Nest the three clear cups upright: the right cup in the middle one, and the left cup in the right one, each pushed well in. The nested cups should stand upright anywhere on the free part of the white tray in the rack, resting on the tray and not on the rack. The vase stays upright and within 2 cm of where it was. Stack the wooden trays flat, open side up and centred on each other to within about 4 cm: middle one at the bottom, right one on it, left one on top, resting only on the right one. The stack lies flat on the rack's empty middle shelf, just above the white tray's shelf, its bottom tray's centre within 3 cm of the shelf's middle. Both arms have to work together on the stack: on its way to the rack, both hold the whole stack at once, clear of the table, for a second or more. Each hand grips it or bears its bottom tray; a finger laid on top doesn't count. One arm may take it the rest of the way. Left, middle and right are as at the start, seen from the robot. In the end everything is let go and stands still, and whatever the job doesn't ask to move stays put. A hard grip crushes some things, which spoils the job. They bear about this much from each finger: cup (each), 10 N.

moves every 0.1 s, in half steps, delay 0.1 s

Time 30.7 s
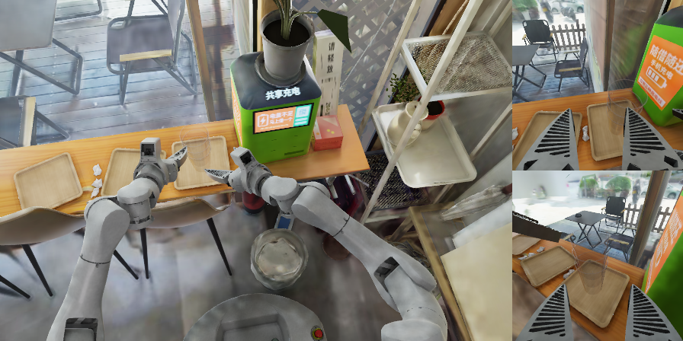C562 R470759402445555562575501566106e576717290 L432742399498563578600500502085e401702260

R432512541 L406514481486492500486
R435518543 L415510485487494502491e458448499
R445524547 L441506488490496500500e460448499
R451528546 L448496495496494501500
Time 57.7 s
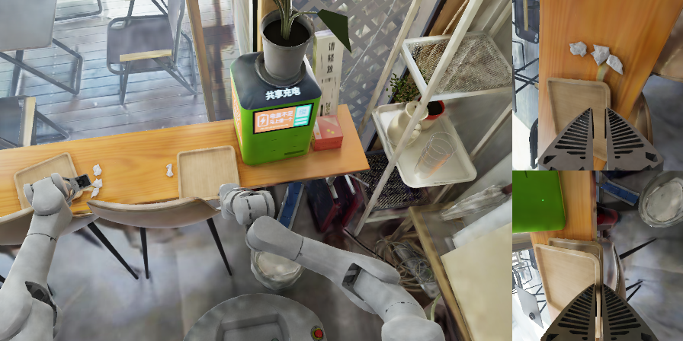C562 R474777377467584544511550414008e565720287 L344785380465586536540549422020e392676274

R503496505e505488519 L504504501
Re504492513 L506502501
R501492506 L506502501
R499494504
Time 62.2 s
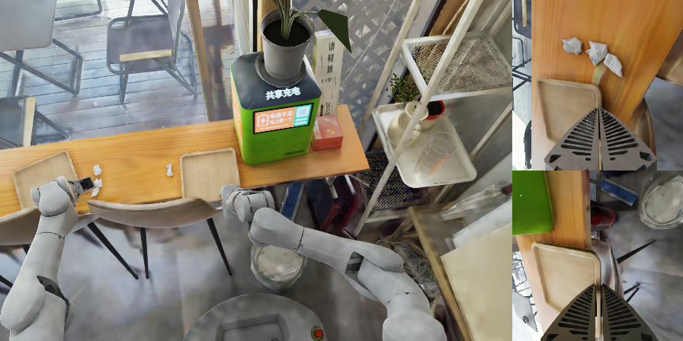C562 R474789379467584542513549414008e567717292 L343791381463586536542550424000e396679277

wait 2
R500502500 L502492498
L502484498
R500502500500500500514 L503486496498500500520
R500502500500500500506 L507490497498500500520
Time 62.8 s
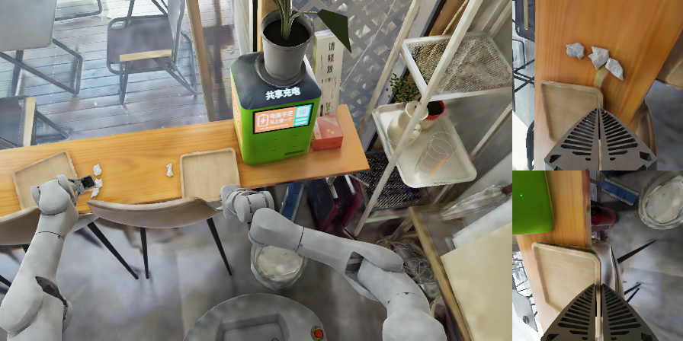C562 R474789379467584543513549414008e568717293 L345789381464586536541549423005e395678277

R500500500500500502512e512490514 L504490501500498500515
R500498498500498502506e513488517 L496494497
R505492507500500500505 L492496497
L492498497
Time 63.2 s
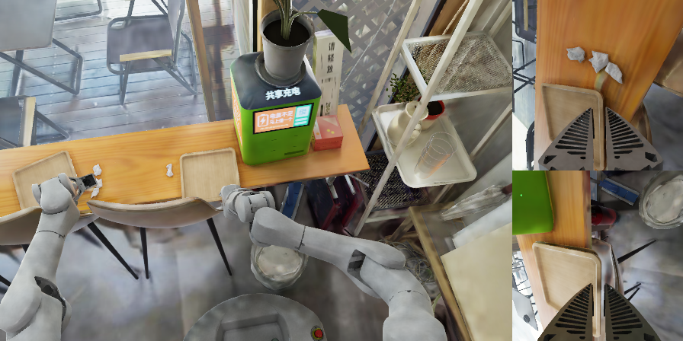C562 R474789380467584543513549414019e569716294 L347788382465586536541549423019e395678277

R499502494 L493498495
R497504491 L494498497
R497504491 L494498497
L496500497
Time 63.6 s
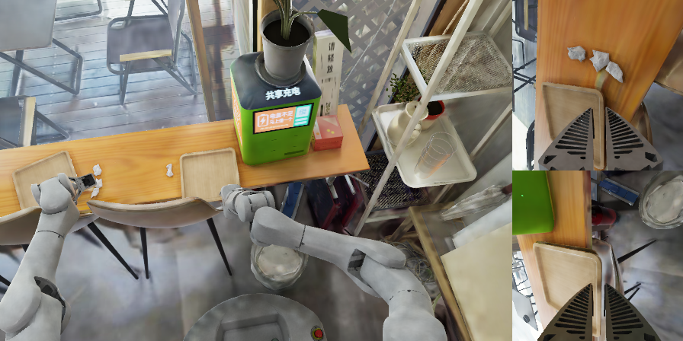C562 R474789379466584542513549414019e569715294 L346788382464586536542549424019e395678276

hold
hold
L496508497
L492516497498502500500
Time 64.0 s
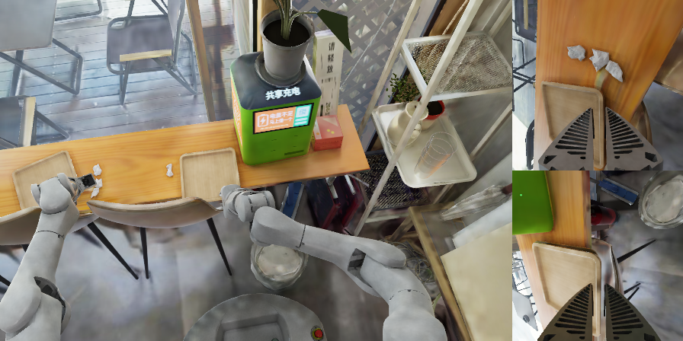C562 R474789379466584542513549414019e569715294 L345788381464586536542549424019e395678277

L498522502
L505518507
L506514509
L504510511
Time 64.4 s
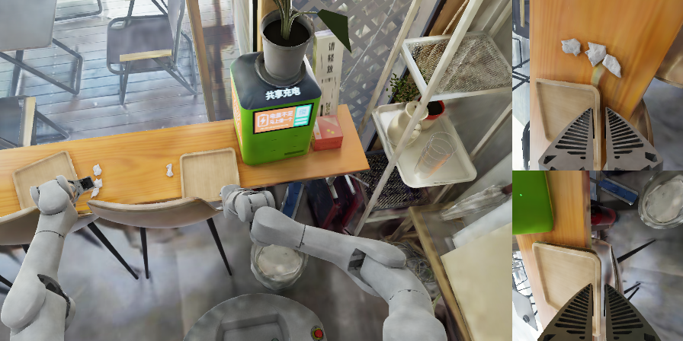C562 R474789379466584542513549414019e569715294 L344792381464587535542548423019e397678279

L504506511
L506502513
L506502511502502500491
L506502509502502500491
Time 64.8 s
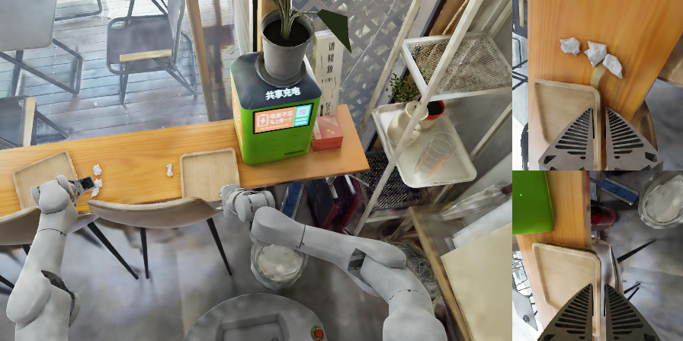C562 R474789379466584542513549414019e569715294 L343793382464586535542549423014e398678280

L505506505
L506508503
L508506503500502500491
L507504505500502500491
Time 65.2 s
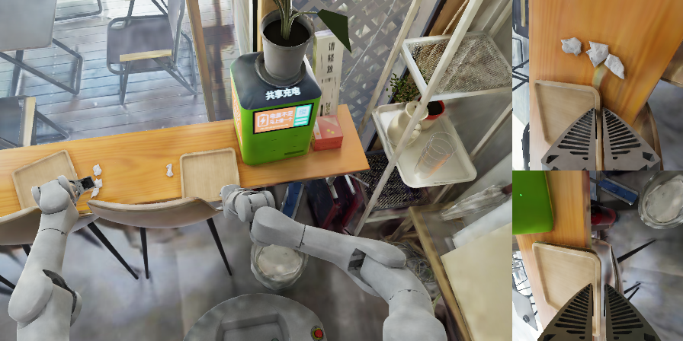C562 R474789379466584542513549414019e569715294 L343793382464586536542549424009e399678281

L508502503500502500492
L508502503498502500493
L506496501498502500493
L504488501
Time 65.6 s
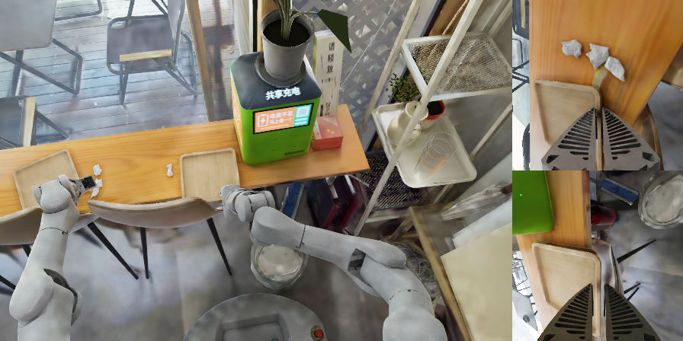C562 R474789379466584542513549414019e569715294 L344793383464587535541549423008e399678281

L500466500
L494452499
L490444500
L490442500
